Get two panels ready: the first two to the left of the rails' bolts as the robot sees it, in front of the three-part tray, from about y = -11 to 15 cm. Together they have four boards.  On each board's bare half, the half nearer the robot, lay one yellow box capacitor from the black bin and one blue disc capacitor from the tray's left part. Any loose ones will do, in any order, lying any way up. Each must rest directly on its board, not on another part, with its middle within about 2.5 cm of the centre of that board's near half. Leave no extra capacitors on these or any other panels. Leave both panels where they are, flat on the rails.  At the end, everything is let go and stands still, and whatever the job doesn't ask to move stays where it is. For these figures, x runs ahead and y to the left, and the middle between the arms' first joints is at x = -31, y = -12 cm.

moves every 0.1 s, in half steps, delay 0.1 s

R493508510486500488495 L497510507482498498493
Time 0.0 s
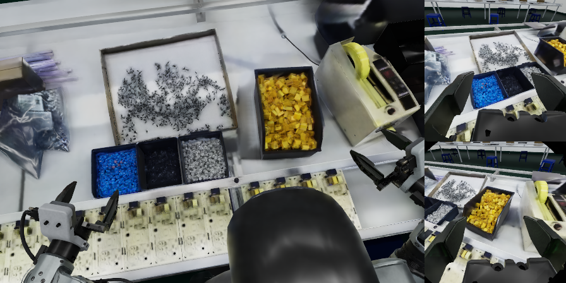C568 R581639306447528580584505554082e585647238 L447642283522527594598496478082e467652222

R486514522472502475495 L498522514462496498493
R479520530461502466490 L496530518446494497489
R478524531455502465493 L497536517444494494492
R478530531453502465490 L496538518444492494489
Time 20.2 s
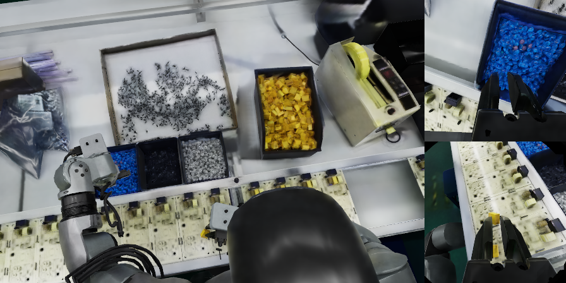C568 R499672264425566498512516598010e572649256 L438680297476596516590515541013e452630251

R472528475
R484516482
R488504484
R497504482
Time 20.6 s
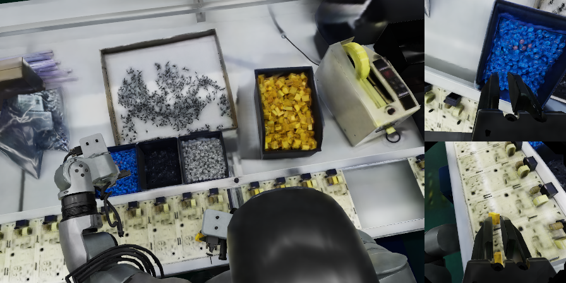C568 R495677263425566499512515598010e571650255 L438680297476596516590515541013e452630251

R498502484
R498502484
R498502484
R498502484
R499502486
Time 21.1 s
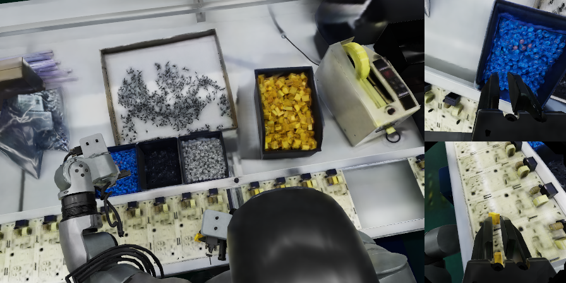C568 R495677263425566500513515598010e571650255 L438681297476596516590515541013e452630251

R500502490
R501502492
R500502490
R501502492
R501502492
R500502493
R500502493
R501502494497498500516 L499510498
R501502494497498500516 L497522500
R501502494497498500512 L497530500
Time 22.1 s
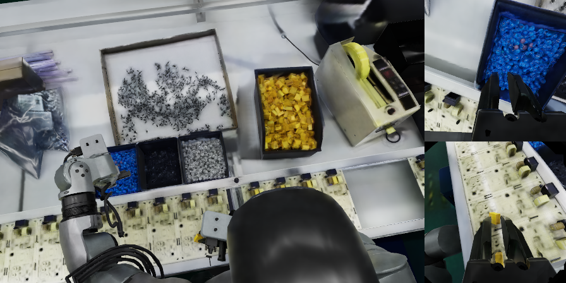C568 R496678260426567496511517598023e571650254 L437682297477596516590515541013e452631251

R496492508 L497532500
R503480508 L499524498
R510470507 L498516501
R536460523504500499500 L500510500
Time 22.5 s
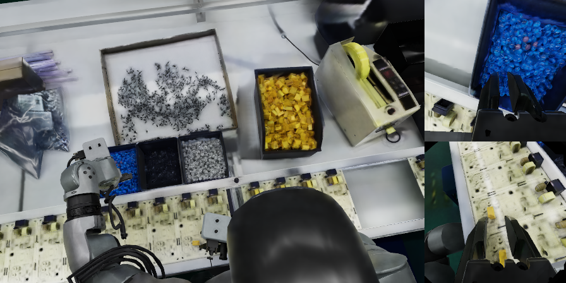C568 R496676261425566497511517598024e572649255 L437686296476596516590515541013e453632251

R558460540505498494500 L502510499
R583466568519488482500 L502506499
R597474588531482471500 L503502500
R609484604539480465500 L501500502501502502487
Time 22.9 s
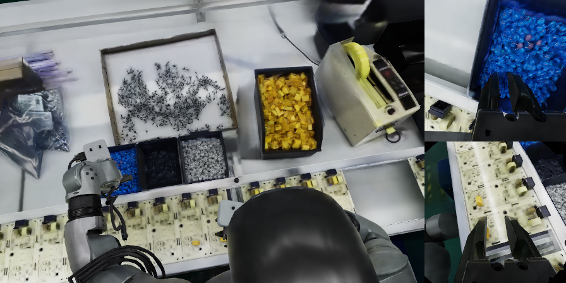C568 R507671269430572499508509599024e578644260 L437687296476596516590515541013e453632250

R608488605537480466500e581384550 L501500502500502500487
R601486607538482470500 L501500502500500500492
R603490613536486472500 L500502500500500500492
R598488612534488475500 L499502498501500502493
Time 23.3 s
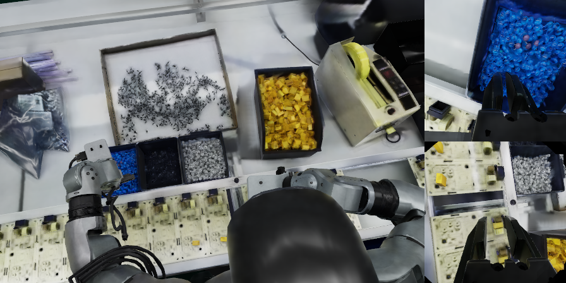C568 R530670289450586510495486599024e592624268 L438687296477596516590515541007e453632250

R601486620535492477500 L500500500501500502493
R603484626532498477500 L500496500
R605480632532502477500 L498490501499500498505
R594472642528508477500 L501482502
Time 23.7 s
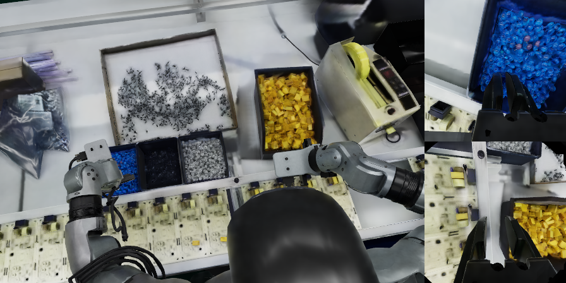C568 R545670305460589521489473596024e597615267 L437687296475596516590516541007e453632250

R589466651525512477500 L500474503
R569462650522516479500 L501478504
R561462643518518480500 L503484508
R547466624513518483500 L503490508
